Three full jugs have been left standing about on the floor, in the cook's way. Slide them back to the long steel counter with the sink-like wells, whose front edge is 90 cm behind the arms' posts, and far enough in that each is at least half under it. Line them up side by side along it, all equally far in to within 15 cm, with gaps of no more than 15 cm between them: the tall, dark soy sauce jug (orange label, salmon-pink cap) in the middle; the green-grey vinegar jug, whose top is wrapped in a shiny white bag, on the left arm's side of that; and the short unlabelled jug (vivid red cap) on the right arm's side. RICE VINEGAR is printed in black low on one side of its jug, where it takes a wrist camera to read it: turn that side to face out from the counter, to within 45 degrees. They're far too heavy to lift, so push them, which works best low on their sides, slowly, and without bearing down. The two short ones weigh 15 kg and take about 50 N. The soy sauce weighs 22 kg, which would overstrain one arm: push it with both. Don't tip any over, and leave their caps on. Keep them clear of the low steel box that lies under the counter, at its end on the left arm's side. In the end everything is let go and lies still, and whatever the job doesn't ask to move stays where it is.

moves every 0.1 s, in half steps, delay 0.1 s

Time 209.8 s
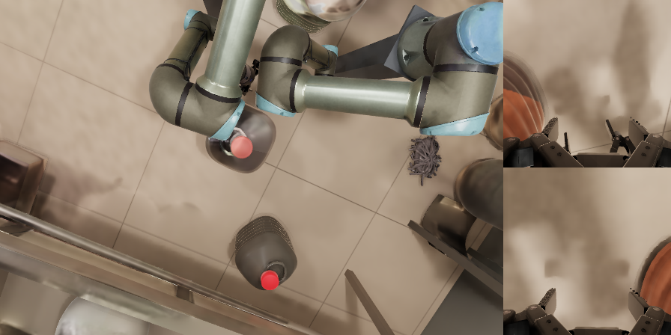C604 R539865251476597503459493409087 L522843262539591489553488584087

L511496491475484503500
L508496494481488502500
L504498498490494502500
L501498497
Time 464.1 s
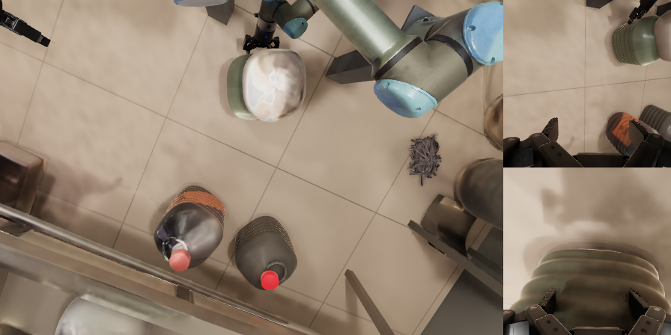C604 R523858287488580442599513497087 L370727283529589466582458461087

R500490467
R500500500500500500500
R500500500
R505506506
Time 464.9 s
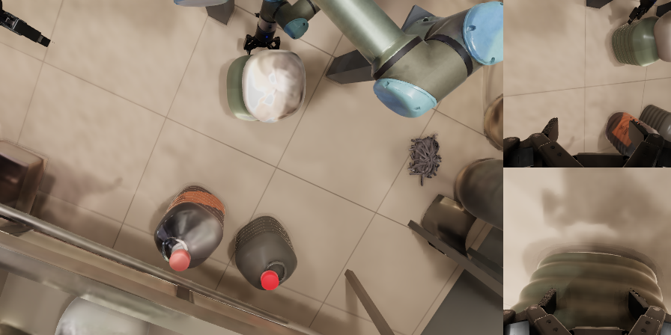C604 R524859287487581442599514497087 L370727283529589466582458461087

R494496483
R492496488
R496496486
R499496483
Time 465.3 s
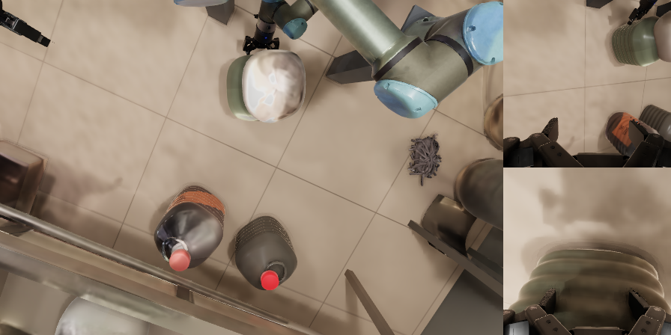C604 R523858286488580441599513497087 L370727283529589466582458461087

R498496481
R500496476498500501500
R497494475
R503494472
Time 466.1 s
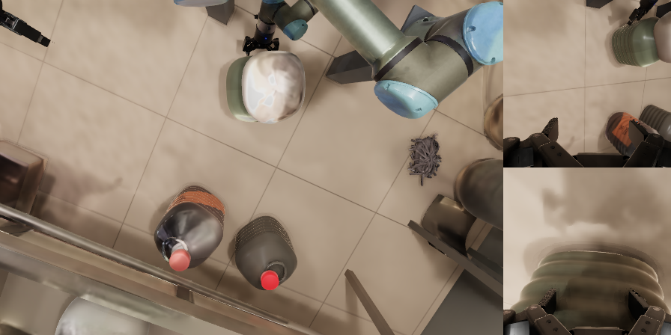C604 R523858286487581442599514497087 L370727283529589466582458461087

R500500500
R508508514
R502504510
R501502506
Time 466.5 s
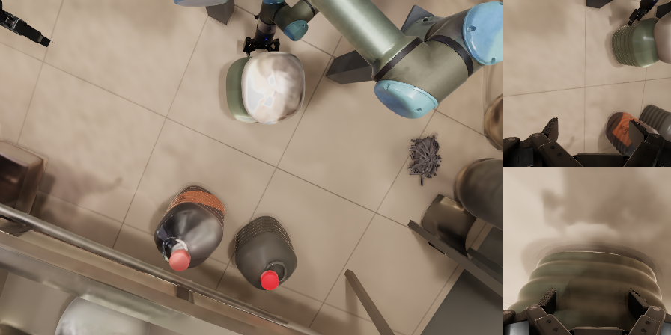C604 R523859286487581442599514497087 L370727283529589466582458461087

R500500500
R498498495
R496496486
R494496483
R496498486
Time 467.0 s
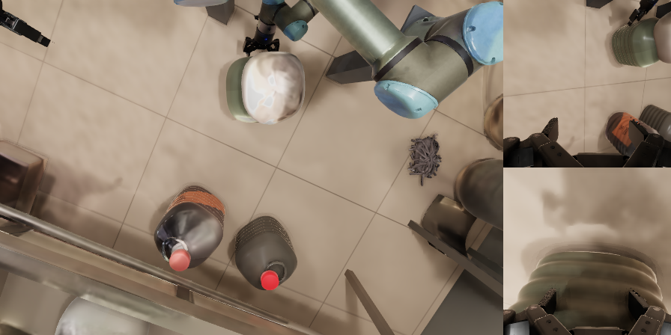C604 R523859285487581443599514497087 L370727283529589466582458461087

R496498491
R499498487
R499496483
R498496481501500502500
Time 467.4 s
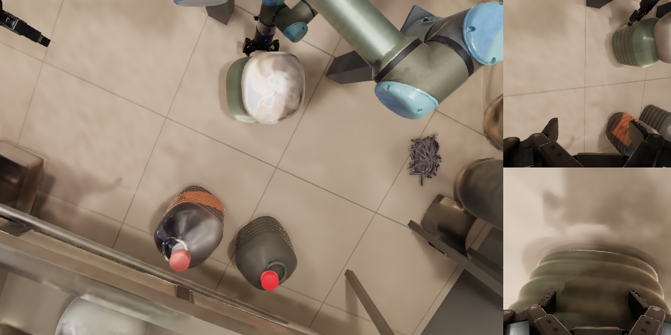C604 R522859284487582444599514498088 L370727283529589466582458461087

R501494478
R496494471
R500500500500500500500
R500500500
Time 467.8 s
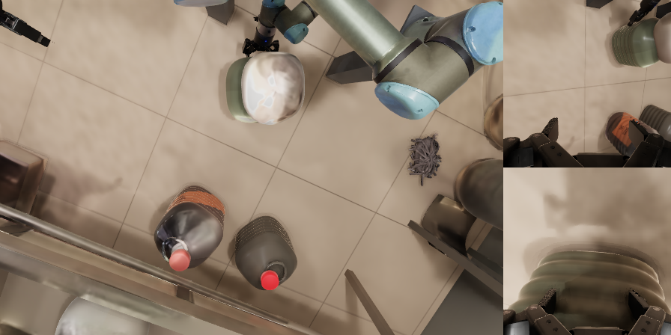C604 R522859284486582445599515498087 L370727283529589466582458461087

R503506507
R500504504
R501502506
R499498494497498499500
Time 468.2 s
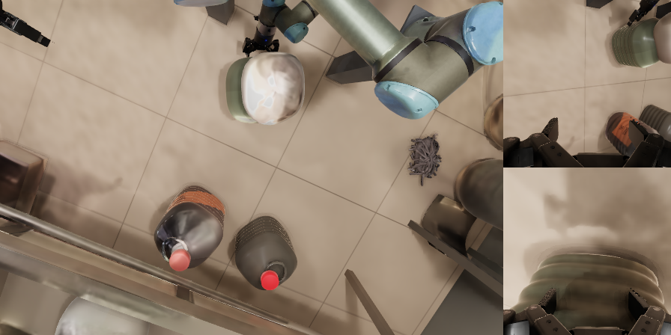C604 R523859285486582444599515498087 L370727283529589466582458461087

R497496484
R493496484
R492496488
R498496486
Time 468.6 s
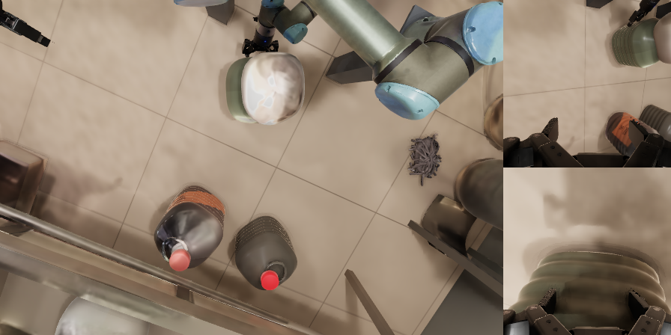C604 R522859284487582444599515498088 L370727283529589466582458461087

R497496479
R496496477
R502496475
R498494472496500502500
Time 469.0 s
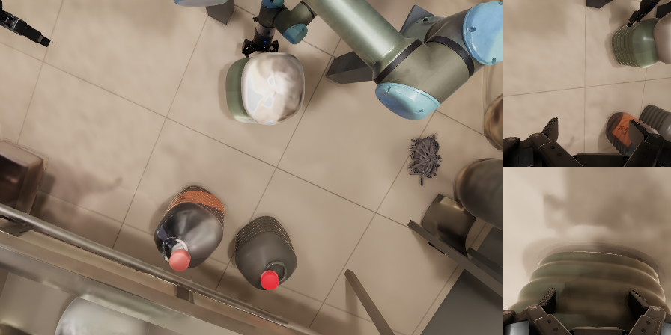C604 R521859284487582445599515498088 L370727283529589466582458461087

R500500500500500500500
R500500500
R503502503
hold
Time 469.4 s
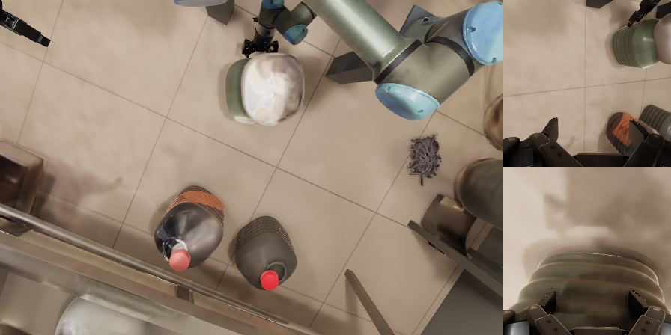C604 R522859284487582445599515498087 L370727283529589466582458461087

hold
R499498492497500499500
R497496484496500500500
R496496482
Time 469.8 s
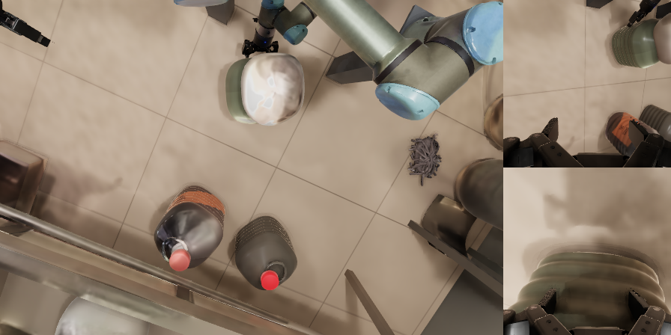C604 R522859283487582444599515498088 L370727283529589466582458461087

R498496481
R498496477
R495494474
R500494471
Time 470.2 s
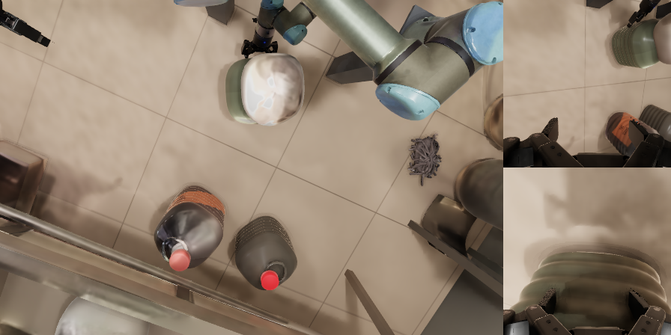C604 R522859283487582444599515498088 L370727283529589466582458461087

R498492470495500502500
R500500500500500500500
R500500500
R502506505
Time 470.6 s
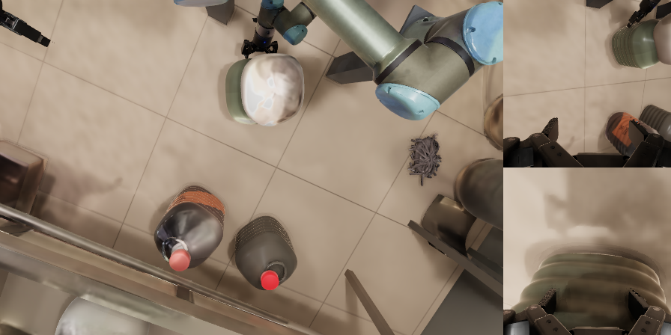C604 R522859284487583445599515499087 L370727283529589466582458461087

hold
R501502506
R499498492497500499500
R497496484494498501500
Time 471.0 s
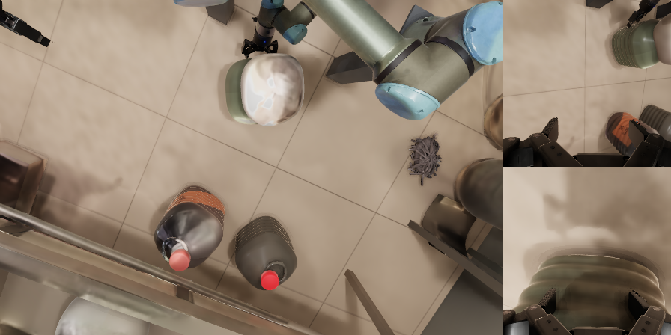C604 R522860284487582445599515498087 L370727283529589466582458461087

R494496483
R497498488
R498496486
R499496483
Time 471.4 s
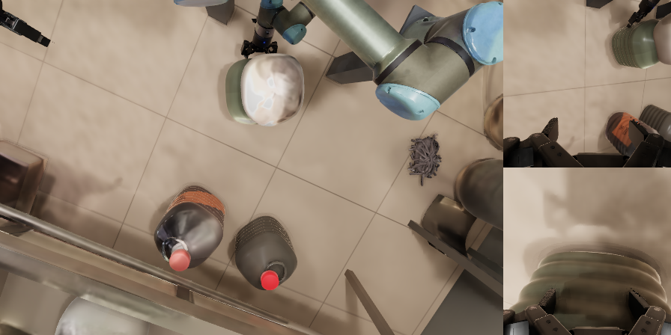C604 R521860283487581443599515499088 L370727283529589466582458461087

R501496478
R497494475
R502494471
R499494470497500503500
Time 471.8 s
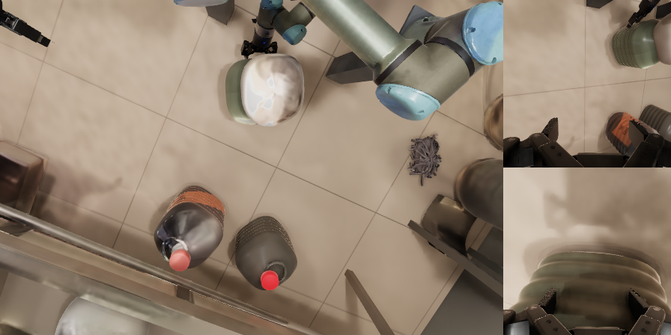C604 R521859283486582444599516499087 L370727283529589466582458461087

R500500500500500500500
R500500500
R504506505
R500504504
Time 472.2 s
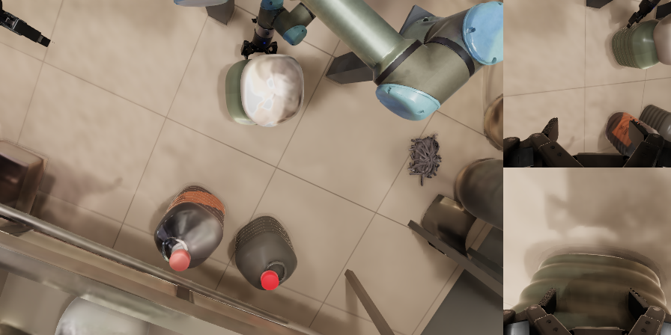C604 R521860283486582444599516499087 L370727283529589466582458461087

R499502507
R499498494
R500496485498500501500
R499496483
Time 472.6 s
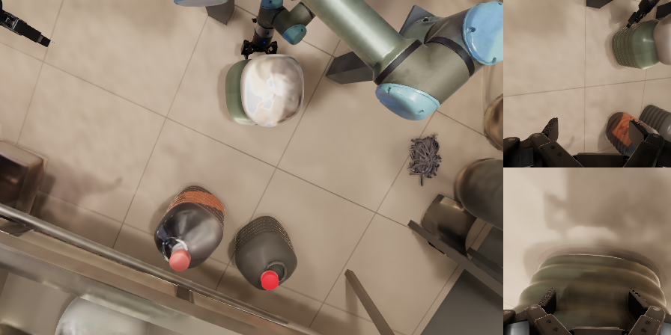C604 R521860283486581444599516499087 L370727283529589466582458461087

R498498486
R500498485
R503498481
R504496479
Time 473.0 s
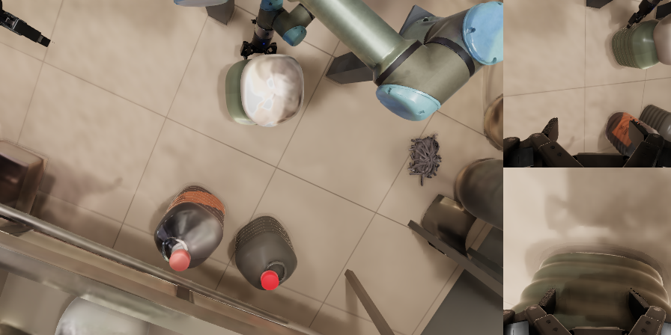C604 R520860282486582444599516499088 L370727283529589466582458461087

R505494476
R505494476
R505494476
R505494476496498502500
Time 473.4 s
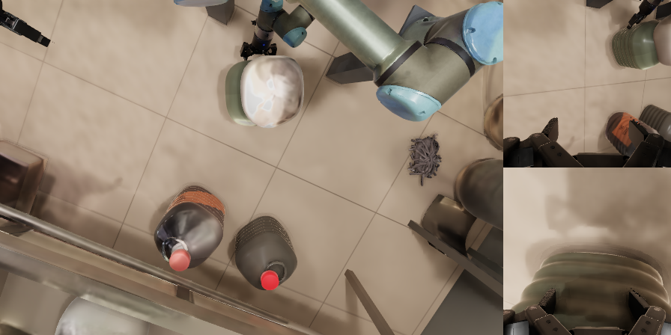C604 R520859281486582444599516499088 L370727283529589466582458461087

R506494473
R500494471
R504494465
R500492467496498502500
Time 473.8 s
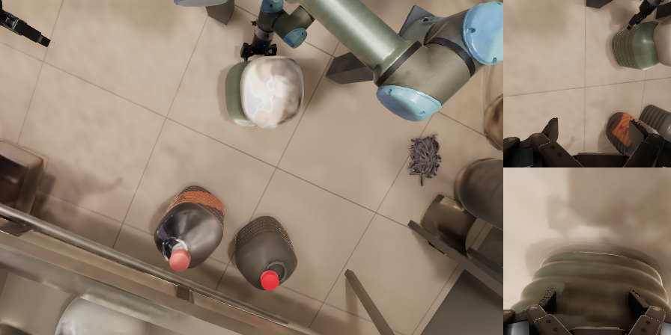C604 R520859281485582445598517499087 L370727283529589466582458461087

R500500500500500500500
R500500500
R506504508
R502502504
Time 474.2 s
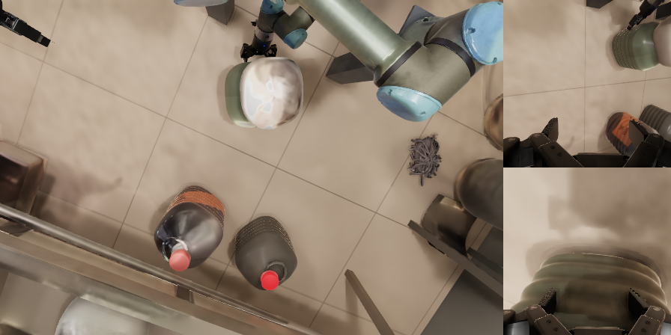C604 R520859280485582445598517500087 L370727283529589466582458461087

hold
R499498494497500499500
R500496485495498498500
R499496483
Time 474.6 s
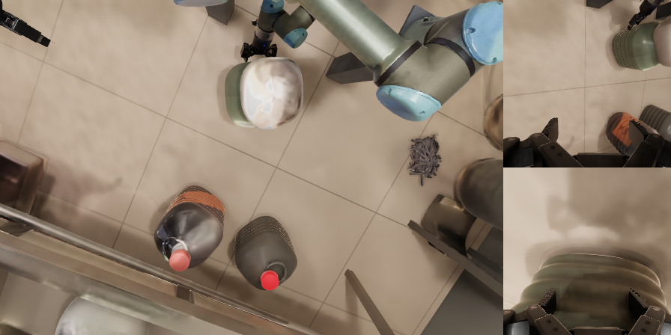C604 R521859280486582444599517499087 L370727283529589466582458461087

R496496486
R498496486
R496496482
R502496479496502502500
